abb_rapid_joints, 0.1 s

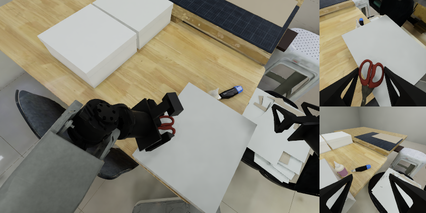R joints 31 -4 -3 125 -5 -25 1, 444 -253 175, 93 0 -36, 1 -100 0, 89. L joints -4 44 -22 -118 4 37 52, 417 111 154, 18 -68 -71, -96 -28 2, 64. Camera 277 169 578, 42 -10 -90, -8 -99 8
T_ROB_R: MoveAbsJ [31.0,-4.5,-3.2,125.4,-4.9,-25.2,0.7], vmax, fine, tool0;
T_ROB_R: g_MoveTo 89.2;
T_ROB_L: MoveAbsJ [-3.6,43.5,-21.9,-117.7,3.7,36.8,52.4], vmax, fine, tool0;
T_ROB_L: g_MoveTo 63.6;

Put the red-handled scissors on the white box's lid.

T_ROB_L: MoveAbsJ [-5.8,44.0,-25.3,-122.1,0.9,35.7,51.9], vmax, fine, tool0;
T_ROB_L: g_MoveTo 22.3;
